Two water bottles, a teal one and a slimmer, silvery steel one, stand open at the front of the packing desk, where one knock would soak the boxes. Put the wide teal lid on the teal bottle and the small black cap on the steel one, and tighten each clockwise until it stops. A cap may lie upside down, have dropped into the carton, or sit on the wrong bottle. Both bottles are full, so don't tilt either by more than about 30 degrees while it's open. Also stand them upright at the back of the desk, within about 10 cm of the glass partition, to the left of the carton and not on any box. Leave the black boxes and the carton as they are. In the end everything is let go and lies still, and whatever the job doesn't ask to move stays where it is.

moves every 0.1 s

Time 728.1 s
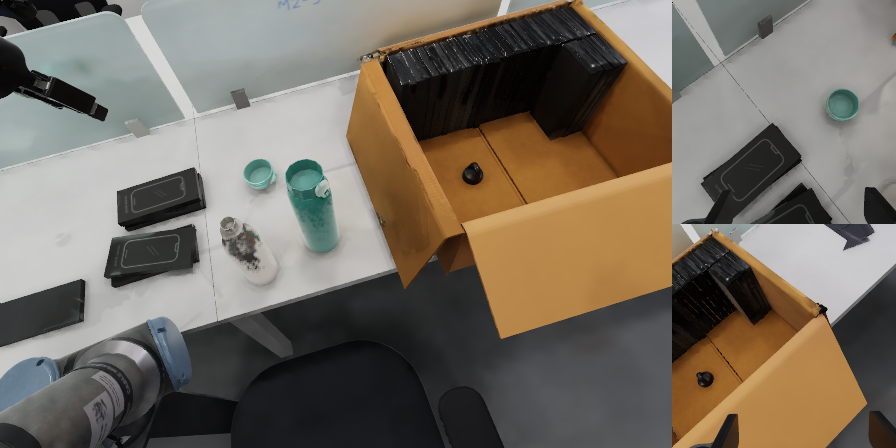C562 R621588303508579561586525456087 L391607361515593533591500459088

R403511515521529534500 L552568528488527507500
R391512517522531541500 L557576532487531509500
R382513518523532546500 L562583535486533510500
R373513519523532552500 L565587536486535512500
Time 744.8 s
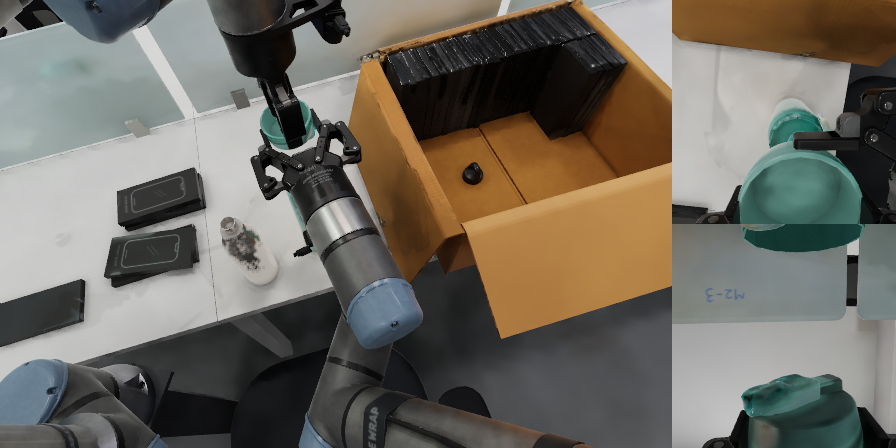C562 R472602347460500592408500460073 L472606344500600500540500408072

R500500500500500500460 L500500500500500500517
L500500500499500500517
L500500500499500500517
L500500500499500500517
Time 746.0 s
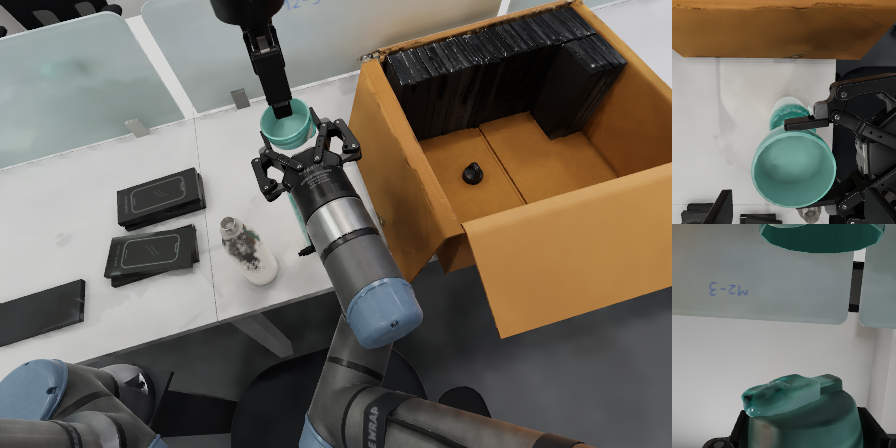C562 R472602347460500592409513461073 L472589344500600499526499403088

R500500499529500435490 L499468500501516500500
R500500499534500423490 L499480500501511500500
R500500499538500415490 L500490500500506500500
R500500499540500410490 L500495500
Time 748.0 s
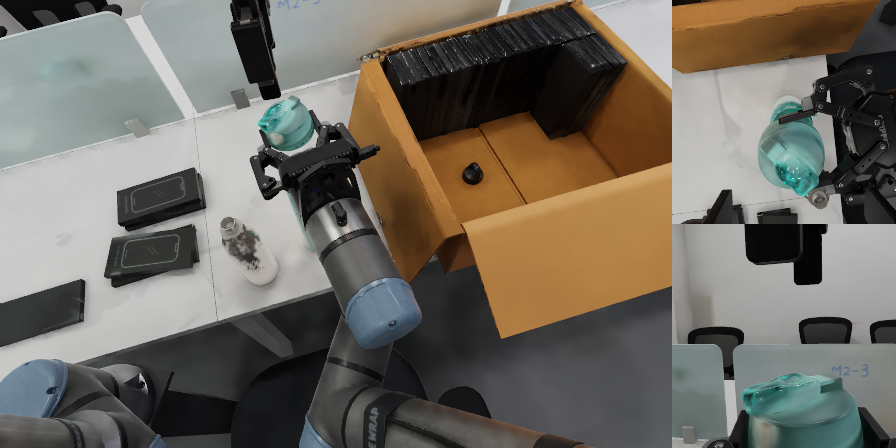C562 R471603347460501592592501540073 L472583344500600499514499401088

hold
hold
hold
hold
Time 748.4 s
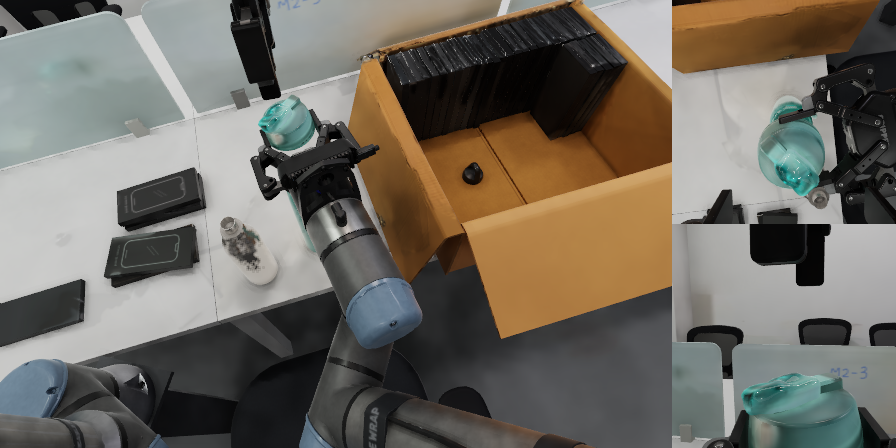C562 R472602347460500592592500540073 L472583344500600499514499401088

hold
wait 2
L500508501501500498500
L500517501501500497500
L500534501502500495500
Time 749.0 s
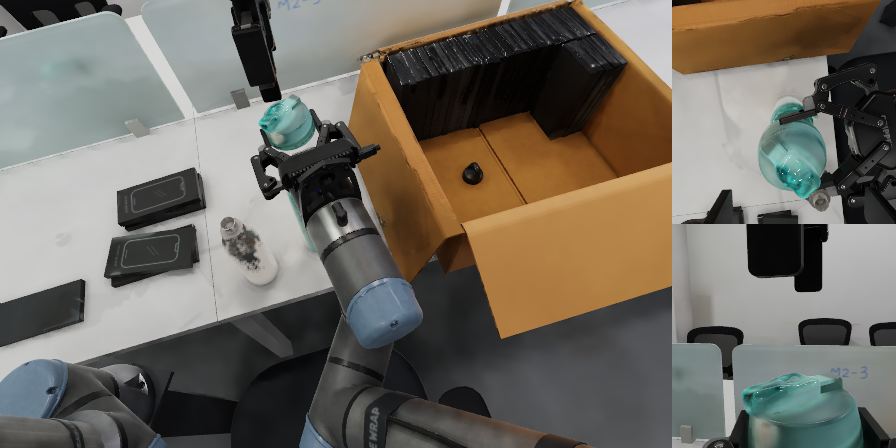C562 R472602347460500592592500540073 L472584344501600500514500401088

L501548501502500493500
L501554501501500494500
L502557501501500496500
L502550501
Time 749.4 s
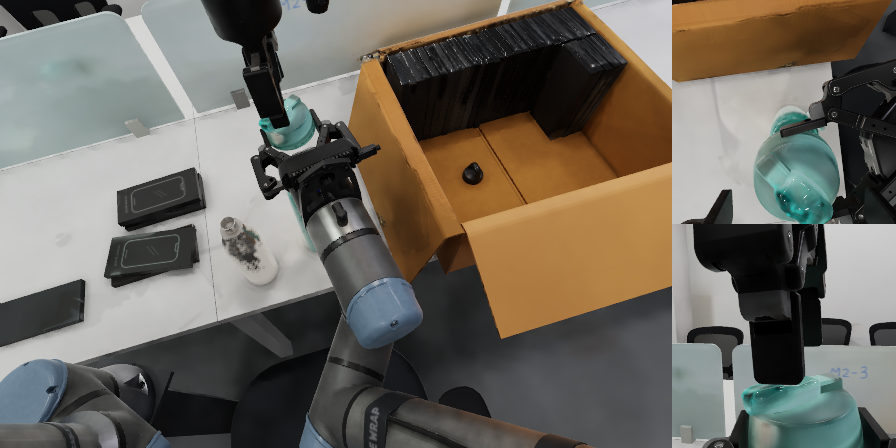C562 R472602347460500592592500540073 L472596344506600501514500401088

L502542500
L502529500
L501518500
L501509500
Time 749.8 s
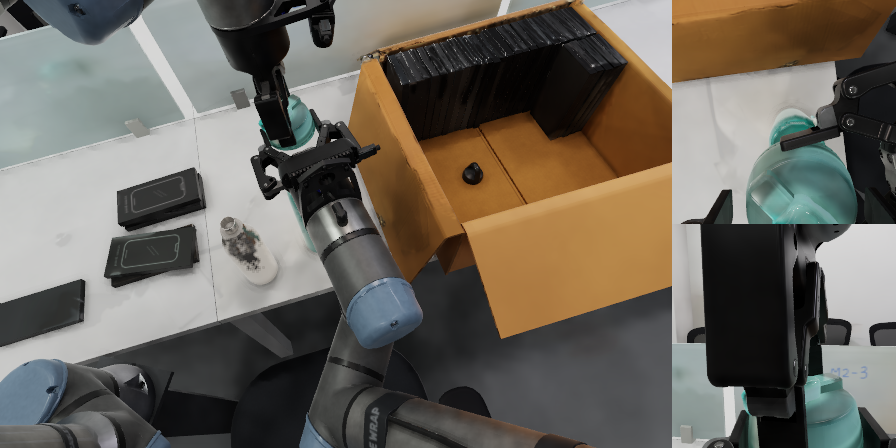C562 R472602347460500592592500540073 L472605344506600501514500401088

L501504499
L501502499500500499460
L501501499500500499460
L500500499500500500460
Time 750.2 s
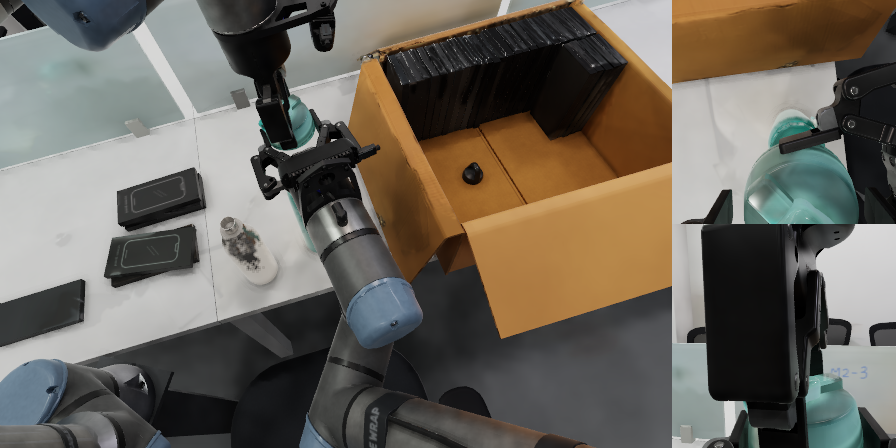C562 R472602347460500592592500540073 L473605344506600501514500401088

hold
L500499500500500500460
L500500500500500500460
L500500500500500500460
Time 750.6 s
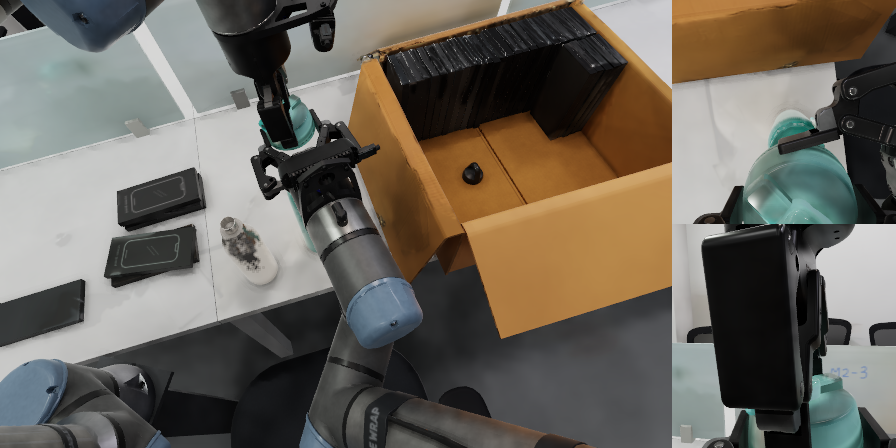C562 R472602347460500592592500540073 L473605344507600501514500401075

R500500499500500500515
R500500499500500500515
R500500499500500500515
R500500500500500500515
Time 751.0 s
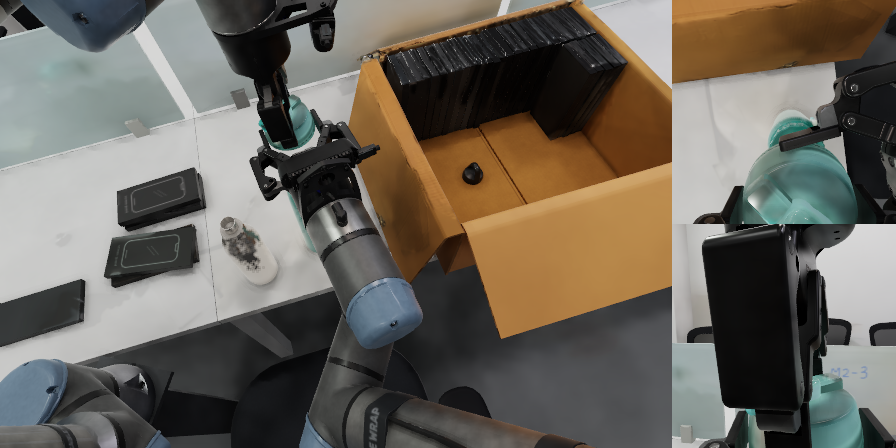C562 R472602347460500592592500540082 L473605344507600501514500401075

R503500493500500500511
R507500486
R515500467
R522499451
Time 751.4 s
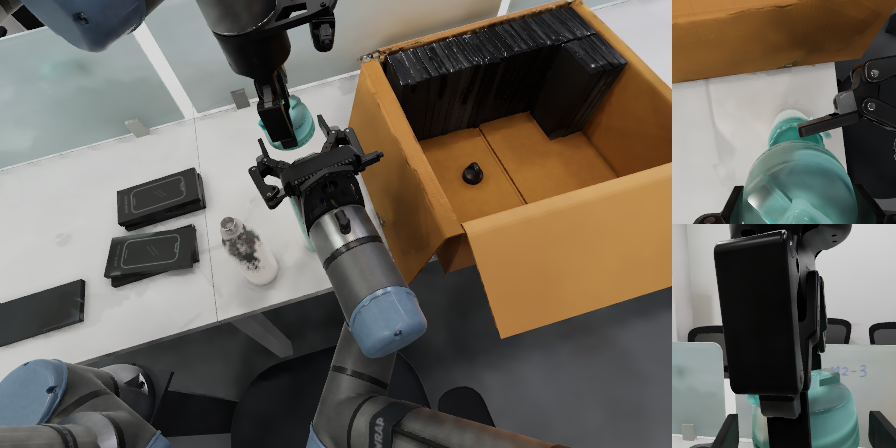C562 R473603343460501592592500540087 L473605344507600501514500401075

R530509433 L501501500500493500490
R537520420498500499500 L502502500500486500490
R531550435495500498500 L504506501500468501490
R523576454493500497500 L506510500499453501490
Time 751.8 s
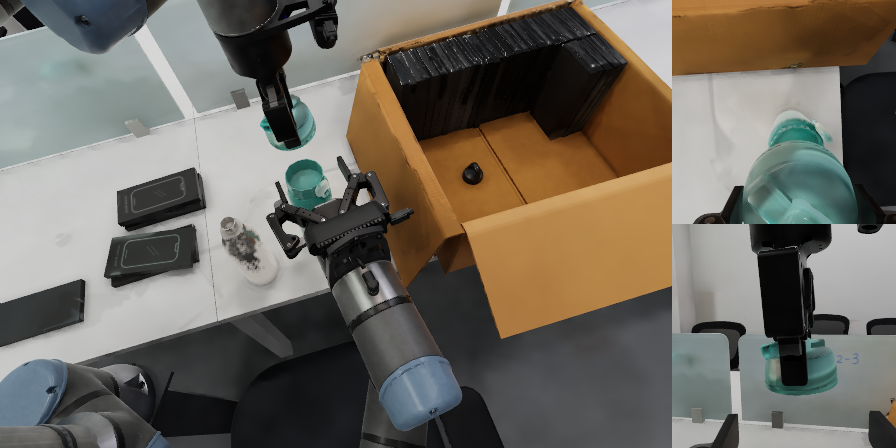C562 R480608327460502592592500540087 L473606344506600502526500404075

R514597476491500496500 L509514500499434502490
R507612491490500495500 L511518500499420502490
R503610499490500495500 L513521500498410502490
R501604503490500496500 L514522500498403501490
